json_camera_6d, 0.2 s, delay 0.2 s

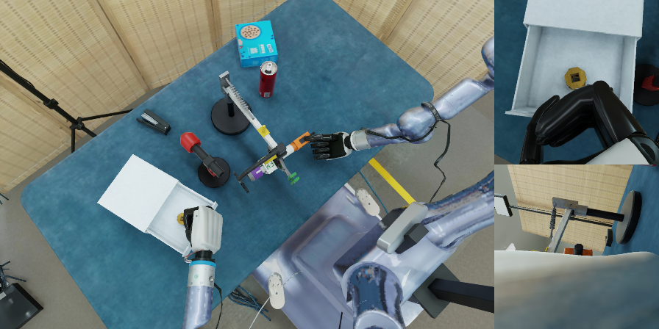R 182 -79 874, -91 -41 -5, -9 9 99, 30, tips -23 94 113, -43 116 139, -31 76 72, -48 78 65, -63 79 55. L -146 155 742, -42 10 90, 38 -88 27, 44, tips 12 91 120, 31 125 141, 29 79 84, 44 75 72, 59 76 62. Camera 920, 0 -30 -96
{"right": {"position": [0.182, -0.079, 0.874], "rotation": [0.398, -0.910, 0.121, -0.094, 0.091, 0.991], "gripper": 0.030, "thumb": [-0.023, 0.094, 0.113], "index": [-0.043, 0.116, 0.139], "middle": [-0.031, 0.076, 0.072], "ring": [-0.048, 0.078, 0.065], "little": [-0.063, 0.079, 0.055]}, "left": {"position": [-0.146, 0.155, 0.742], "rotation": [-0.823, -0.460, -0.332, 0.382, -0.882, 0.274], "gripper": 0.044, "thumb": [0.012, 0.091, 0.120], "index": [0.031, 0.125, 0.141], "middle": [0.029, 0.079, 0.084], "ring": [0.044, 0.075, 0.072], "little": [0.059, 0.076, 0.062]}}

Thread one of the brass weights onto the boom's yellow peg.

{"right": {"position": [0.181, -0.079, 0.874], "rotation": [0.398, -0.909, 0.121, -0.093, 0.092, 0.991], "gripper": 0.000, "thumb": [-0.024, 0.094, 0.113], "index": [-0.042, 0.116, 0.138], "middle": [-0.030, 0.076, 0.072], "ring": [-0.048, 0.078, 0.065], "little": [-0.063, 0.079, 0.055]}, "left": {"position": [-0.174, 0.151, 0.770], "rotation": [-0.822, -0.463, -0.331, 0.385, -0.881, 0.276], "gripper": 0.051, "thumb": [0.012, 0.091, 0.120], "index": [0.031, 0.125, 0.141], "middle": [0.028, 0.079, 0.084], "ring": [0.044, 0.075, 0.072], "little": [0.059, 0.076, 0.062]}}
